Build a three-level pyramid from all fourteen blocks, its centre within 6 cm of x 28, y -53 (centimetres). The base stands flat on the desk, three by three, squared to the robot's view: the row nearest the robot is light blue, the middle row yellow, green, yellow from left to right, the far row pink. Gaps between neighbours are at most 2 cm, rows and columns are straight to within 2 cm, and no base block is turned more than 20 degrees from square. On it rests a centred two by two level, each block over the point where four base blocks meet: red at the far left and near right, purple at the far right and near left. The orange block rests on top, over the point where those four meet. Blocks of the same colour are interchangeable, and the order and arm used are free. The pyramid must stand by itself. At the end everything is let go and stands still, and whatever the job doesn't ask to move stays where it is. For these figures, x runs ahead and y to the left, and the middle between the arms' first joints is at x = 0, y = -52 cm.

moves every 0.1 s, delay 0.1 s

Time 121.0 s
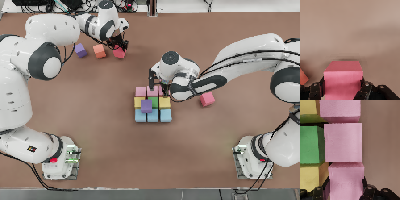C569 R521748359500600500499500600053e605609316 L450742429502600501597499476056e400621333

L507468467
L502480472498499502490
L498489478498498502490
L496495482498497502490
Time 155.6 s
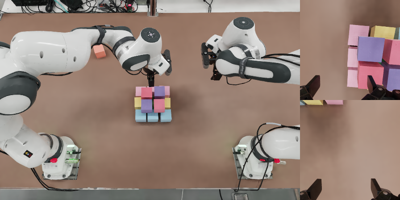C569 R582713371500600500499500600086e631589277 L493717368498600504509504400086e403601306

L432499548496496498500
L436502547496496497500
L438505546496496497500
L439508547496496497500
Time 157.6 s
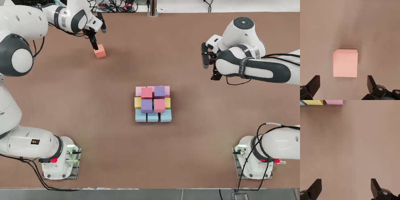C569 R582713371500600500499500600086e631589277 L412733431496600501534503406086e384611328

L507510506498502496500
L507508506498502496500
L507507506498502496500
L507508506498502496500
L507508506498502496500
L507508505498502496500
L507508505498502496500
L507508505498502496500
L507508505498502496500
L507508505498502496500
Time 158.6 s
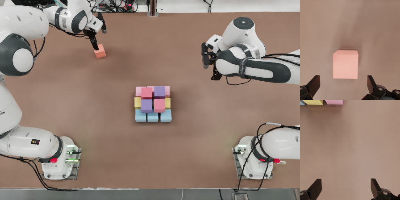C569 R582713371500600500499500600086e631589277 L413733431497600502534503406086e384611329

L506507505498502496500
L504506504498501497500
L502504503
L502501501
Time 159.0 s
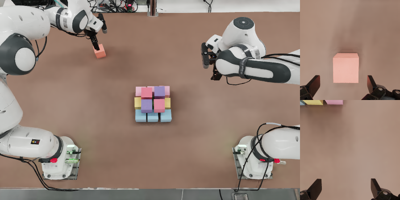C569 R582713371500600500499500600086e631589277 L414735433499600501532501405086e384613330

L502499500
L502498499
L502498498
L502499498
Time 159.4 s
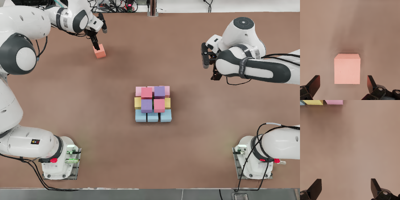C569 R582713371500600500499500600086e631589277 L414735433499600501533501405086e384613331

L502499497
L502499497
L502499497
L502499497
L502499497
L501499497
L500499498
L499499498
L499499498
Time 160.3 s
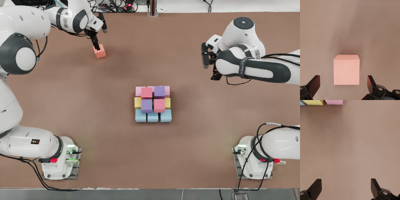C569 R582713371500600500499500600086e631589277 L414735433500600500532500405086e384613331

hold
L500499498
L500499498
hold
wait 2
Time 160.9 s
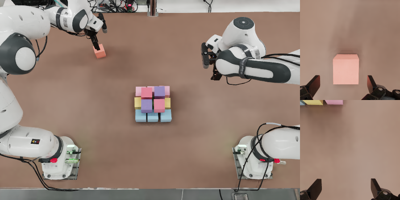C569 R582713371500600500499500600086e631589277 L414735433500600500532500405086e384613331

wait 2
L501505500
L502511500
L502524500
L502535501
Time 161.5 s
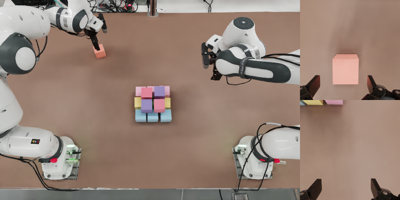C569 R582713371500600500499500600086e631589277 L414737432500600499532499405086e384614332

L502539503
L501539504
L500530505
L499520506503500501500
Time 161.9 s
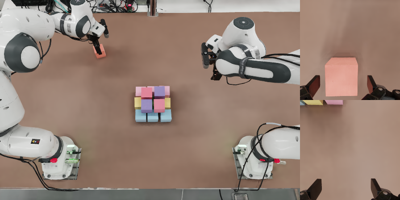C569 R582713371500600500499500600086e631589277 L415748431501600497532497405086e384618335

L498509507503500502460
L498503507503500502460
L497500507503500502460
L497501506503500502460
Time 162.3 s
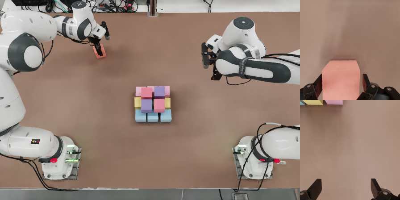C569 R582713371500600500499500600086e631589277 L416749431502600497532497405058e384620337

L497493505503501502460
L497485504503501502460
L498478502502501502460
L500472498502501502460
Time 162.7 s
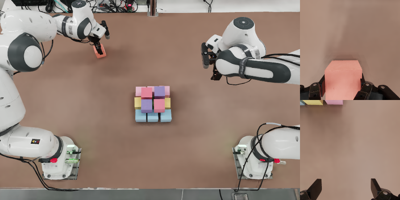C569 R582713371500600500499500600086e631589277 L416748433502600499532498405057e384619336

L506464489
L511459481
L511464479
L509471478
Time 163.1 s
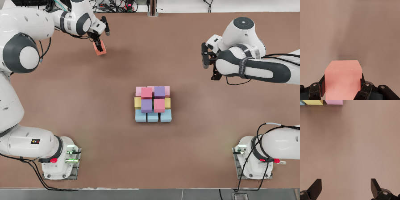C569 R582713371500600500499500600086e631589277 L419738432502600499530499405057e384615333

L503483481501498502490
L500492485500497502490
L498498488500497502490
L498500491500497502490
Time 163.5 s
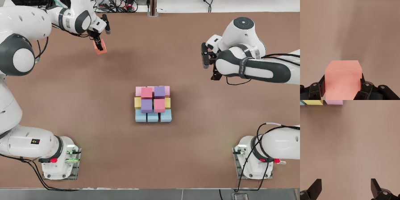C569 R582713371500600500499500600086e631589277 L420734429502600499529499404057e384612329

L499499492501497502490
L499498493501497502490
L499498493501497502490
L499498494501497502490
L499498494501497502490
L499498494501497502490
L499498494501497502490
L499498494501497502490
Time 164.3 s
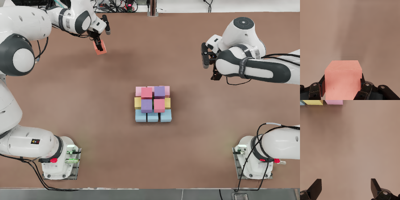C569 R582713371500600500499500600086e631589277 L420734429501600499530498405057e385612329

L499498494501497502490
L498497496
L496497498
L495498500
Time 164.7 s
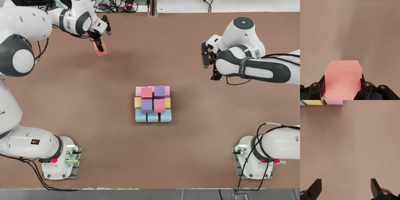C569 R582713371500600500499500600086e631589277 L421734427501600498532498405057e385611328

L495499501
L496500501
L497500502
L497500502
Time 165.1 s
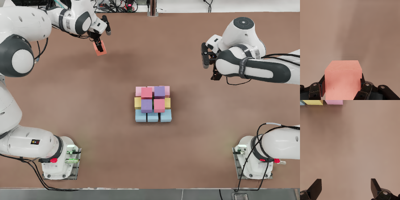C569 R582713371500600500499500600086e631589277 L420734427501600498532498405057e385611328

L498500502
L498500502
L498500502
L498500502
L498500502
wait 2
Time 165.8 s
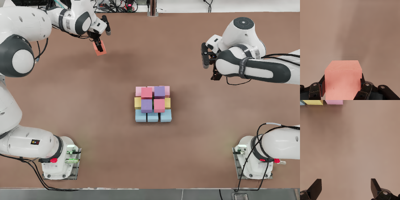C569 R582713371500600500499500600086e631589277 L420734427500600499532499405057e385611328

hold
hold
hold
L504498496
L508496491500501500490
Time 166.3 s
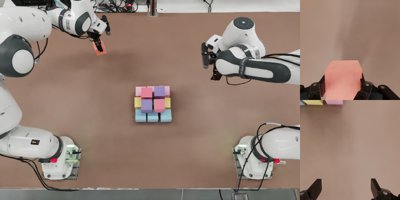C569 R582713371500600500499500600086e631589277 L420734427500600500532500405057e385610327

L522490478500503500490
L533485466500504500490
L547477451500505500490
L555472440500506500490
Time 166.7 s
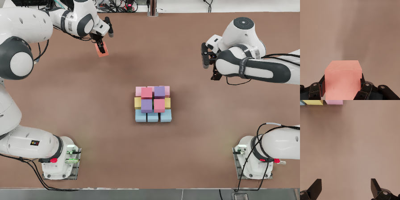C569 R582713371500600500499500600086e631589277 L428731420500600499530499404057e387607323

L559469434500507500490
L558468432500507500490
L557469432500507500490
L555470432499507500490
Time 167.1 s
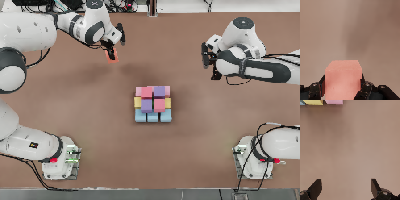C569 R582713371500600500499500600086e631589277 L448722401500600501522501403057e390600311

L555470432498507500490
L556470433498506500490
L558471433498506499490
L560471433497506499490
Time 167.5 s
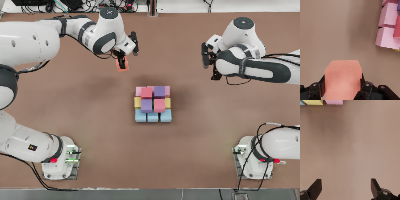C569 R582713371500600500499500600086e631589277 L465713382499600503515503401057e392596301

L561475431497506499490
L562479431496506499490
L564481431496506499490
L565482432495506499490
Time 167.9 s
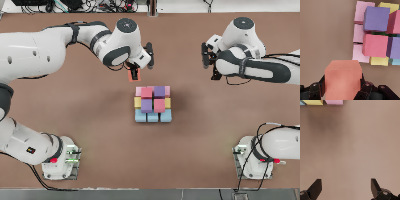C569 R582713371500600500499500600086e631589277 L483707361499600504508504400057e395594294

L560484440495506499490
L556487447495505499490
L545497462496504500490
L536506474495503500490
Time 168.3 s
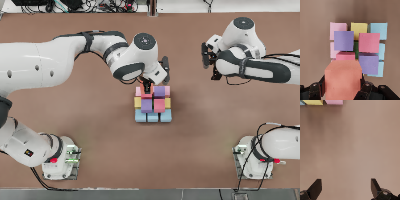C569 R582713371500600500499500600086e631589277 L499703343500600504502504400057e397594291

L524514488496502501490
L516518498496501501490
L513516502497500500490
L513512503
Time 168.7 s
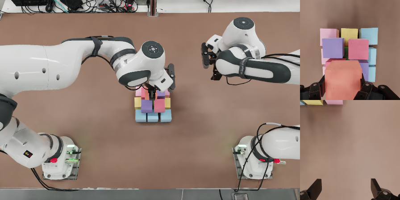C569 R582713371500600500499500600086e631589277 L501708339499600502501502400057e400595293

L513506504
L512502504
L511500504
L511500504
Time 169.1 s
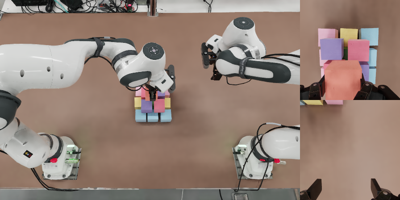C569 R582713371500600500499500600086e631589277 L502709339499600501501501400057e401596294

L511500504
L511500504
L511500503
L511500503
L510500503
L510500503
L509500502
L508500502
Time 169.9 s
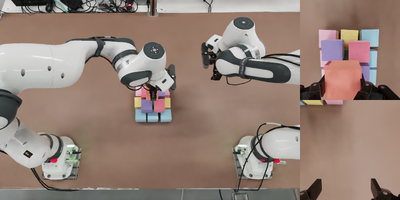C569 R582713371500600500499500600086e631589277 L503709340500600501501501400057e401596295

L506501501
L505500500
L505500500
L505499500
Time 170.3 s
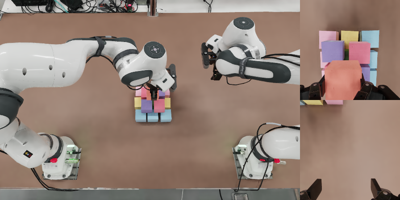C569 R582713371500600500499500600086e631589277 L504709340500600501501501400057e402597295

L505499500
L505500500
L504500500
L504500500
L504500500
L504500500
L504500500
L504500500
L503500500
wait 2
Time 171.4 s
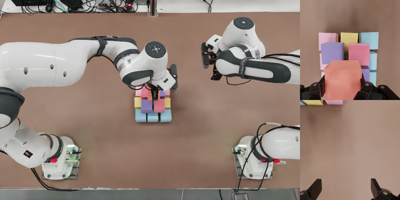C569 R582713371500600500499500600086e631589277 L505709340500600500501500400056e402597296

L498499501
L498499500
L498499500
L498499499
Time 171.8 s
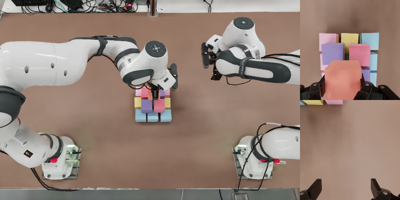C569 R582713371500600500499500600086e631589277 L505709340500600500501500400056e402597297

L498499499
L497499499
L498499499
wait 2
L499506500
L499512500
L499521500
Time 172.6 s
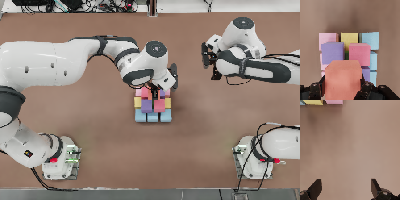C569 R582713371500600500499500600086e631589277 L505710340500600500501500400056e403598297

L500529499
L501528499
L501524499
L501515499
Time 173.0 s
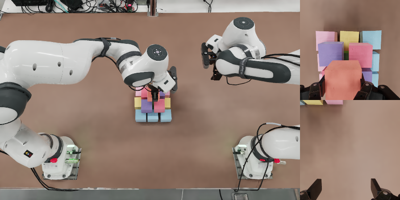C569 R582713371500600500499500600086e631589277 L505717340498600499501499400056e404599300

L500507500
L500503500
hold
hold
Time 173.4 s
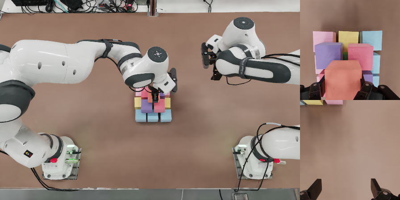C569 R582713371500600500499500600086e631589277 L505719340498600499501499400056e405600301

L499502500501500498530
L499502500501500498530
L498493500501500499530
L498483500501500499523
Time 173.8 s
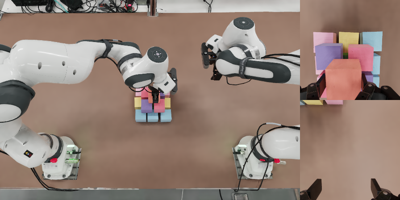C569 R582713371500600500499500600086e631589277 L505719340499600499501499400075e405600301

L496466500501500499512
L493451500
L478449502
L465452502
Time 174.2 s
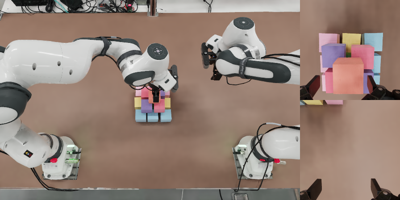C569 R582713371500600500499500600086e631589277 L505710342499600502502502400086e402598297

L442464506
L424475510
L409485512
L401488514
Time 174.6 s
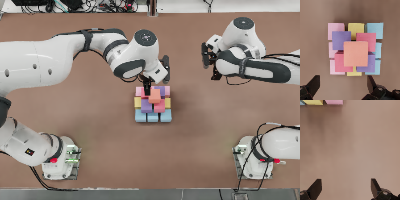C569 R582713371500600500499500600086e631589277 L490701347499600501502501400086e394593288

L399491513
L401492511
L413494508
L425497505499501497500
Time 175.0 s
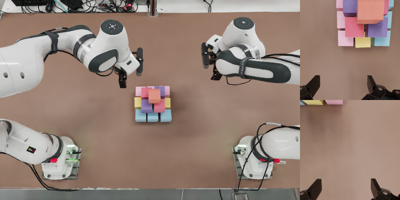C569 R582713371500600500499500600086e631589277 L461699355497600501502501400086e385590275

L447498500499501496500
L465500496499501496500
L483499493499502495500
L494499492499502495500
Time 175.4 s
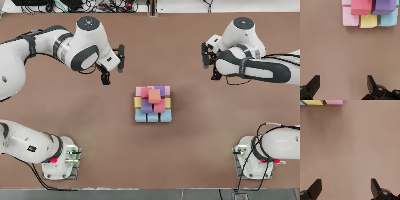C569 R582713371500600500499500600086e631589277 L446699357495600501502501400086e380590269

L499498493499502495500
L501498494499502495500
L501498494499502495500
L501498494499502495500
L501498494499502495500
L501498494499502495500
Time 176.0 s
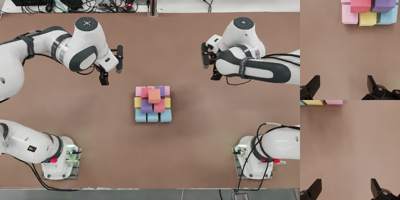C569 R582713371500600500499500600086e631589277 L446700357496600500502500400086e379590268

L500498495499501496500
L499497496500500497500
L499498497
L501499498
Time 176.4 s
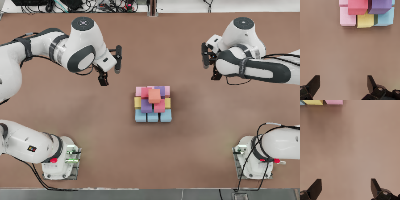C569 R582713371500600500499500600086e631589277 L446699356499600500501500400086e379590266

L501499499
L502500499
L502500499
L502500499
L502500499
L502500499
hold
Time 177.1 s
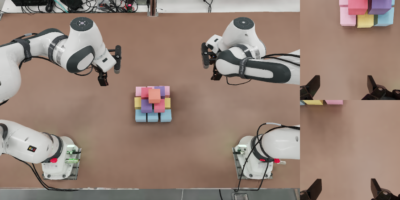C569 R582713371500600500499500600086e631589277 L446699356499600500501500400086e379590266

hold
hold
hold
hold
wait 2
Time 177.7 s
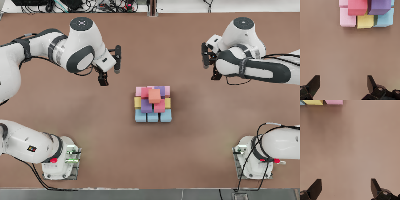C569 R582713371500600500499500600086e631589277 L446699356500600500501500400086e379590266

hold
hold
hold
hold
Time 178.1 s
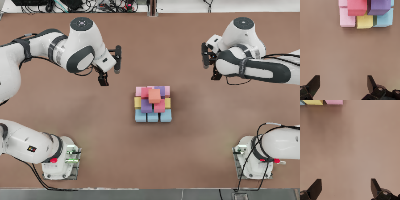C569 R582713371500600500499500600086e631589277 L446699356500600500501500400086e378590266

hold
hold
hold
hold
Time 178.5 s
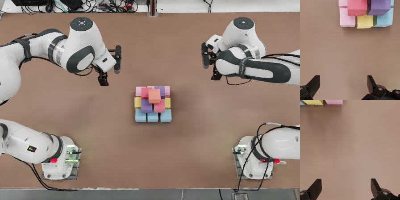C569 R582713371500600500499500600086e631589277 L446699356500600500501500400086e378590266

done
